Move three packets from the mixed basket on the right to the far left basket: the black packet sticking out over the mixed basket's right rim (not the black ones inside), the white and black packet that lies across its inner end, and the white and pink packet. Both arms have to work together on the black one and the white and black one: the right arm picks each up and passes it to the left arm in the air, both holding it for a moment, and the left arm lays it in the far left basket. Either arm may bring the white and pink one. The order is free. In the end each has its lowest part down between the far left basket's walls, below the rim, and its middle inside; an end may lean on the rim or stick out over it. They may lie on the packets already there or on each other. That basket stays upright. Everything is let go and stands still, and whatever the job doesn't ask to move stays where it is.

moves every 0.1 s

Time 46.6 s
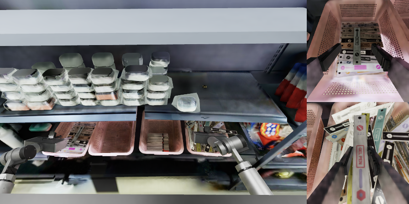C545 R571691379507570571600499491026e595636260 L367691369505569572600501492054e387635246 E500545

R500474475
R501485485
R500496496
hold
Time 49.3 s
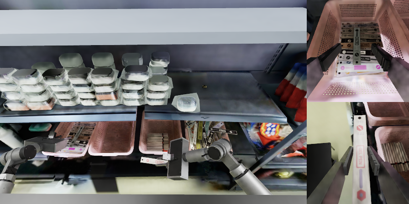C545 R503682329438575521514484598026e599635263 L367691369505569572600501492054e387635246 E500545

R487494483503488502490e501499502
R492495487501492501490e501499502
R495497492501496501490e500499501
R498499498e500500500
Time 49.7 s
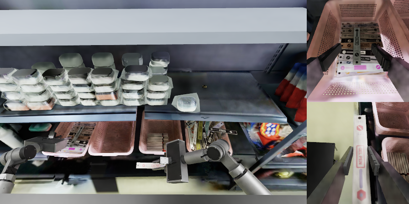C545 R498680323433573515501481598026e600635264 L367691369505569572600501492054e387635246 E500545

hold
hold
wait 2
L509499500500503501500e501500500
L535497502499510502500e502500501
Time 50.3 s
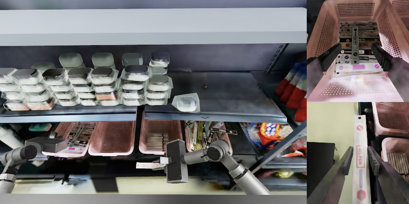C545 R498680323433573515501481598026e600635264 L371691369508570571599501488054e387635246 E500545

L567495502499520503500e502500502
L594492497499530504500e502501503
L614489485500536505500e502501504
L626485471502540505500e503501503
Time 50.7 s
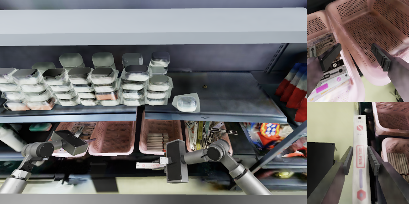C545 R498680323433573515501481598026e600635264 L414686365535571561582508444054e388635247 E500545

L629481455503544504500e504501505
L622479439504545504500e505501505
L608476430505542503500e505501504
L590476427506538501500e505501503
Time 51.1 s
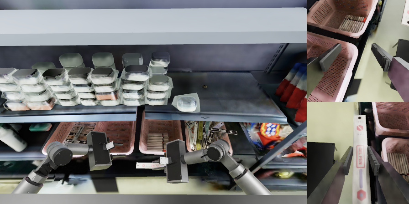C545 R498680323433573515501481598026e600635264 L459678343560571536537515408054e390636249 E500545

L569479432506533500500e505501502
L547484445504525499500e504501502
L525490468502514499500e503500501
L508496489501505500500e501500501
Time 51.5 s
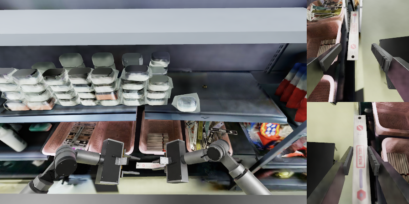C545 R498680323433573515501481598026e600635264 L482671320571569515500521402054e391636250 E500545

L501499498
hold
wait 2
L504503502
L508506504
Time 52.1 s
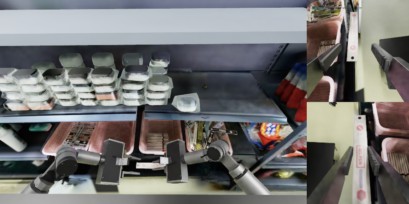C545 R498680323433573515501481598026e600635264 L483672320571569515500522402054e392637250 E500545

L508506504500501499500
L507505504
L506505504
L506505503
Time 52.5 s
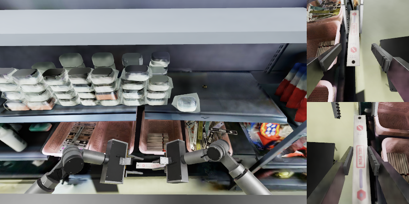C545 R498680323433573515501481598026e600635264 L486675321572568514499521402054e394637251 E500545

L505504502500500499500
L504504502
L503504502
L502504502
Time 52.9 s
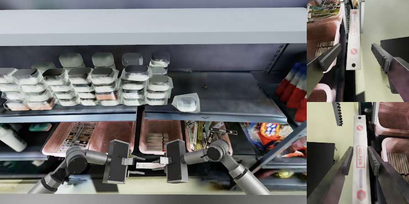C545 R498680323433573515501481598026e600635264 L487677322572568514499522402054e395637252 E500545

L502504502
L502503501
L502503501
L501503501500501499500
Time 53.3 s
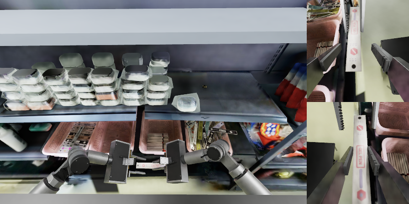C545 R498680323433573515501481598026e600635264 L488678322573567514499522402054e396637252 E500545

L501503501
L502503502
L502503502
L502503501
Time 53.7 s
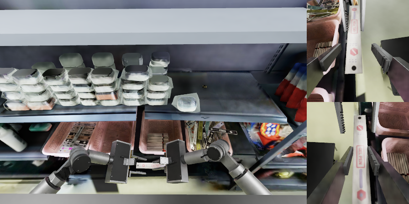C545 R498680323433573515501481598026e600635264 L489680323573567513498522402054e396637253 E500545

L502503501
L501503501
L501503501
L501502501
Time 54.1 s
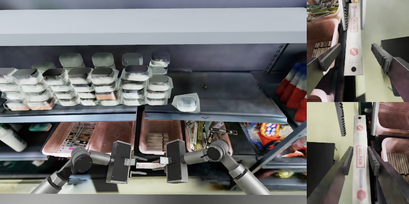C545 R498680323433573515501481598026e600635264 L489682323573567513498522402054e396637253 E500545

L501500501499500500461
L500499500499500500461
L500500500500500500472
L500500500500500500485
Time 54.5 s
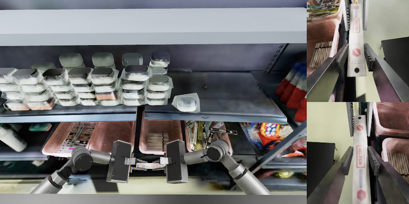C545 R498680323433573515501480598026e600635264 L490681324573567513498521402026e397637253 E500545

L500500500500500500490
L500500500500500500491
L500500500500500500491
hold
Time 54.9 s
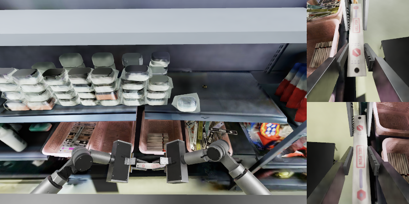C545 R498680323433573515501480598026e600635264 L490681324573567513498521402025e397637253 E500545

hold
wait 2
R500500500500500500517
R500500500500500500517
R500500500500500500510
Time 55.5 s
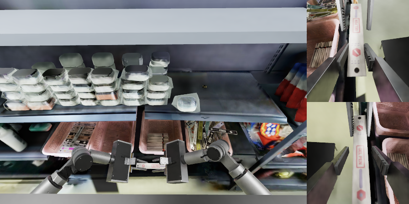C545 R498680323433573515501480598041e600635264 L490681324573567513498521402025e397637253 E500545

hold
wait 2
R508485498
R517470496
R511480498
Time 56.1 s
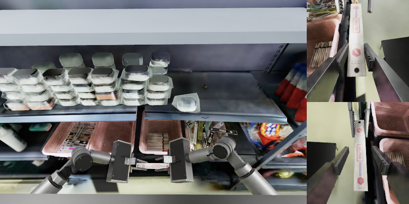C545 R502673322433573515501480598042e603634264 L490681324573567513498521402025e397637253 E500545

R502495500
hold
hold
L495501505500498500490e499500500
L482507520498492501490e497499500
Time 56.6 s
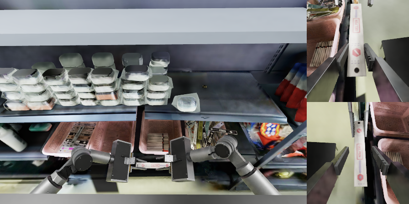C545 R503672322433573515501480598042e603634264 L488682326572567515501520402025e396637253 E500545

L463513538496484502490e494498502
L443517554495477502490e490497502
L424519563495471501490e489497502
L406518567495466500490e487496502
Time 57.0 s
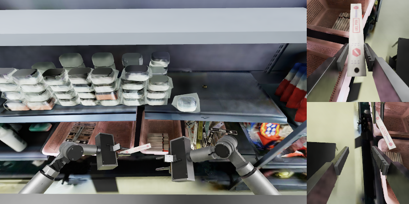C545 R503672322433573515501480598042e603634264 L460690349561571535538513408025e392635254 E500545

L391515565495464500490e487495503
L381512557496462499490e487495503
L375506548498461497490e487495502
L375502536499463496490e488495502
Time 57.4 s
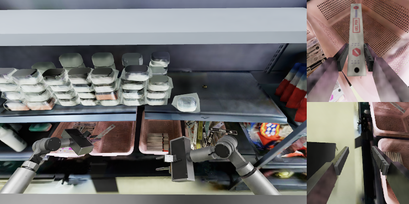C545 R503672322433573515501480598042e603634264 L408695372535572560582507444025e387634255 E500545

L382498524500465495490e490495503
L394496513502469495490e492496502
L413495505502475495490e493497501
L436495501502481496490e494497502
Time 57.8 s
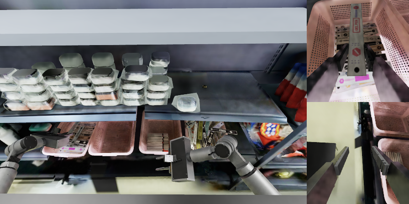C545 R503672322433573515501480598042e603634264 L365694377511569571599501484025e383632256 E500545

L463496500502489498490e497498501
L487499499500496499490e499499500
L498500500
hold
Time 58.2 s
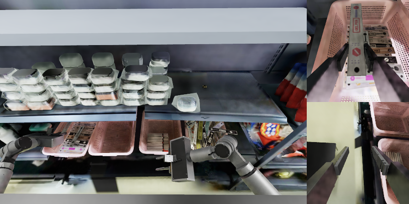C545 R503672322433573515501480598042e603634264 L359693377507568573600499491025e383632256 E500545

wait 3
L500505500
L500512500
L500513500
L501513500
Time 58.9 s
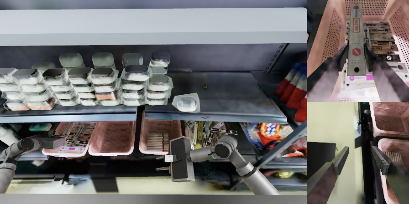C545 R503672322433573515501480598042e603634264 L359698377507569572600499491025e383631257 E500545

L501513500
L500513499
L500510499
L500510500
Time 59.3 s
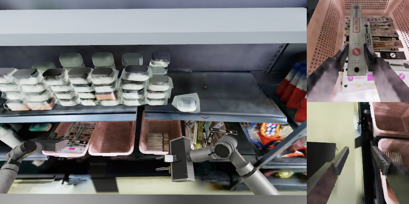C545 R503672322433573515501480598042e603634264 L359704376507569572600499491025e382631258 E500545

L501512500
L501513500
L500513500501500501490
L500514499
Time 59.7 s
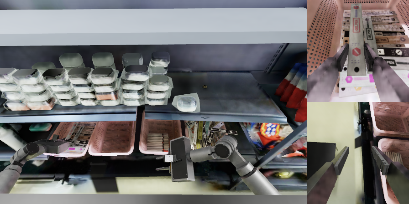C545 R503672322433573515501480598042e603634264 L360709376507568573600500491025e382631259 E500545

L501513500
L500510500
L500504500500500500514
L500500500500500500514
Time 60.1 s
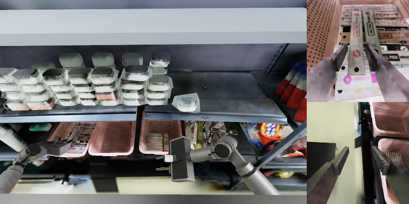C545 R503672322433573515501480598042e603634264 L360713376507568573600500491030e382630260 E500545

L500500500500500500508
hold
hold
hold
L500477494500500500507
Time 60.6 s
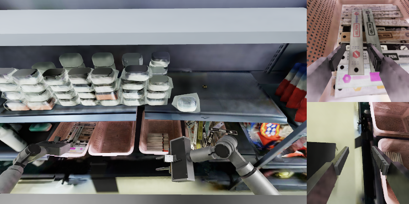C545 R503672322433573515501480598042e603634264 L360711376507568573600500491040e382631259 E500545

L500455488500500500507
L500450483500500501512
L500452479500500500510
L500474487
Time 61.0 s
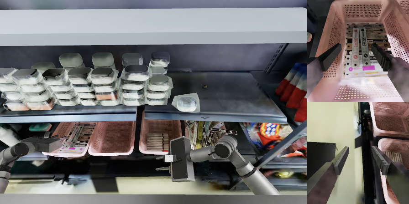C545 R503672322433573515501480598042e603634264 L360691370507567574600500491054e384634249 E500545

L500495496
L500500499
hold
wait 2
R501500502498501501500e501499501
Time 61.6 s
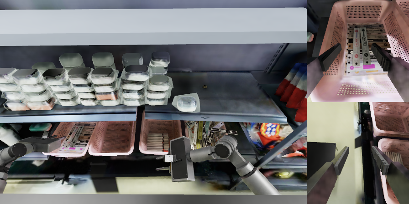C545 R503672322433573515501480598042e603634264 L359690369507568573600500491054e384634248 E500545

R503499507494507505500e503500498
R506497513488515510500e506501492
R511496521483522514500e508502489
R519495530479528518500e510502486
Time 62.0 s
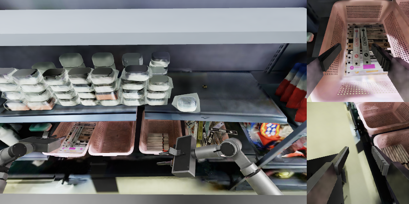C545 R506671330426564519528504596042e606635261 L359690369507568573600500491054e384634248 E500545

R530495539475533521500e512501484
R544497548473538524500e514501482
R559500555472542526500e515500480
R577504557472544527500e516499479
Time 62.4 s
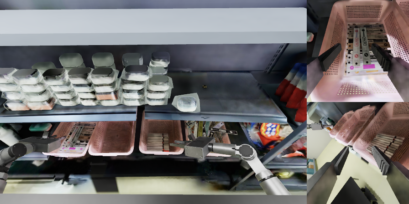C545 R527670352423547543564556553042e612635253 L359690369507568573600500491054e384634248 E500545

R594508555474546528500e517498479
R608513549475547529500e517497478
R619518540478546529500e516496480
R624519527482544527500e515495481
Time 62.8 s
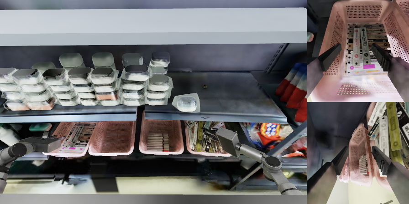C545 R568674371442539572548588491042e618634245 L360690369507568573600500491054e384634248 E500545

R620520514485540525500e513495483
R609519503489535521500e512495486
R592517496492530517500e510496488
R568513493494522512500e507497492
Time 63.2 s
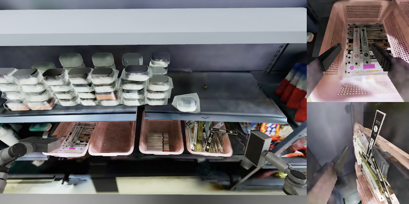C545 R619683374477540589499591459042e624632238 L360690369507568573600500491054e384634248 E500545

R539507495497512507500e504498496
R514502498499504502500e502499499
R502500500
hold
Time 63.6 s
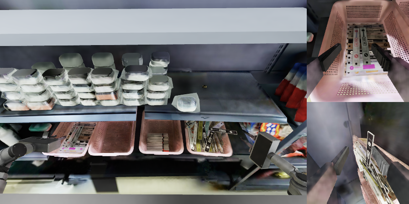C545 R626684373482541589492590457042e625632238 L360690369507568573600500491054e384634248 E500545

hold
hold
R500505503501500500493
R499510507501499499493
R498511508
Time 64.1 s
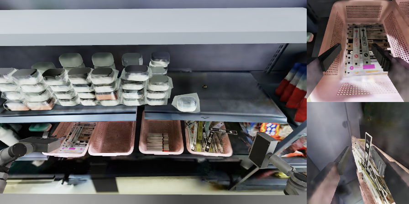C545 R626687374482541589493590457036e622633240 L360690369507568573600500491054e384634248 E500545

R498509509
R498510508500500499500
R498510508500499498500
R499506506
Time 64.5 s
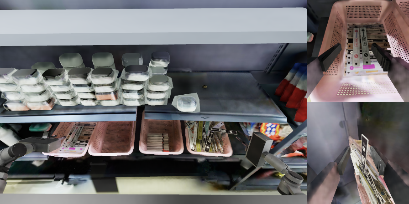C545 R625691378481541589495590457036e619633246 L360690369507568573600500491054e384634248 E500545

R499506507
R498509509501500499500
R497509510
R498509510
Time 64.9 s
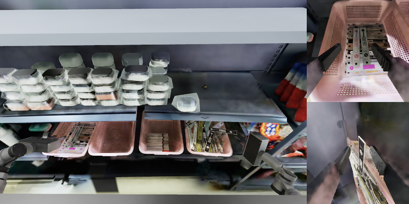C545 R624695381482541590496591458036e616634252 L360690369507568573600500491054e384634248 E500545

R498509509500499499500
R498505506
R498503508
R498505511
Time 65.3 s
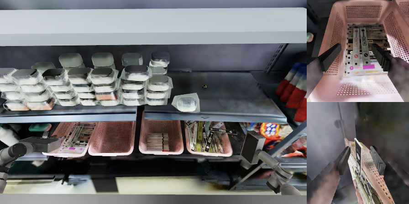C545 R624698385481541589497591458036e615633258 L360690369507568573600500491054e384634248 E500545

R498504510
R498503510
R497504512
R497503511
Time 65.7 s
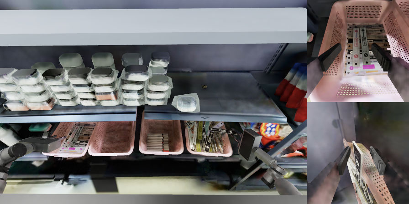C545 R623700389481541589497591458036e613631265 L360690369507568573600500491054e384634248 E500545

R499501506501500500464
R500500502501500500464
R500499500500500500475
R500499500500500500488
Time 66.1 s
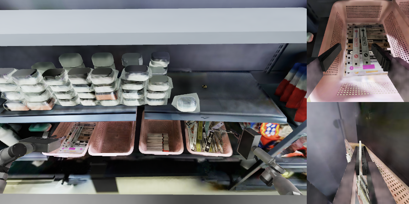C545 R622700391481540590496591459004e613630267 L360690369507568573600500491054e384634248 E500545

hold
hold
hold
R500482494
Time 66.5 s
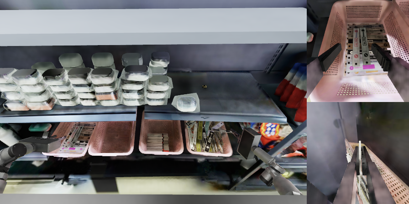C545 R622700391481539590496591459004e613630267 L360690369507568573600500491054e384634248 E500545

R500464487
R499462477505499499497
R501472467507499499497
R499474465507499500497
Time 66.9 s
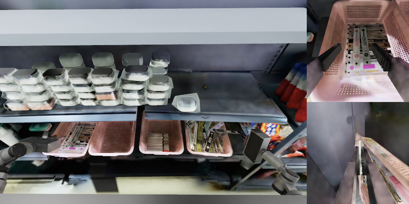C545 R622685379481534592498594465004e616634245 L360690369507568573600500491054e384634248 E500545

R500477462507500499497
R500477462507500500497
R500473464507499501497
R499486479503500500497
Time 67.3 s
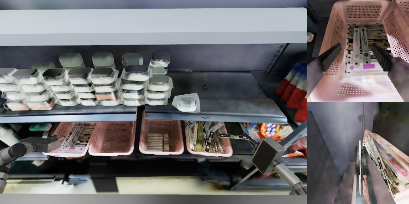C545 R623674365480524595499597475004e615634228 L360690369507568573600500491054e384634248 E500545

R500499493
hold
hold
hold
R495501500501499500497e498500501
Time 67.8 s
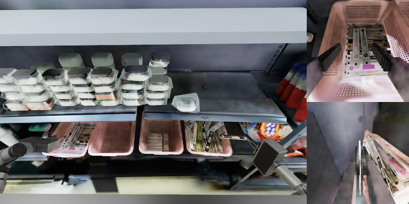C545 R622674364481524595499597475004e614634227 L360690369507568573600500491054e384634248 E500545

R483507497501497500497e494501500
R468513492500495501497e488502497
R453517488501494501497e483503495
R440519485502492501497e478503493
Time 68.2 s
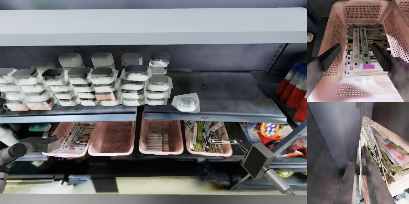C545 R606680360473522594501597477004e609635225 L360690369507568573600500491054e384634248 E500545

R430519481502491502497e474503492
R423517477503491502497e471502490
R419513475504492502497e469501490
R418507473505493502497e468499489
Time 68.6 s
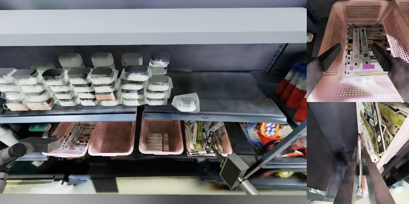C545 R573686350460516590502599483004e596636221 L360690369507568573600500491054e384634248 E500545

R419501472506493502497e467498490
R421497472507494502497e467496491
R426492473507496502497e469495491
R432488475506497502497e470494491
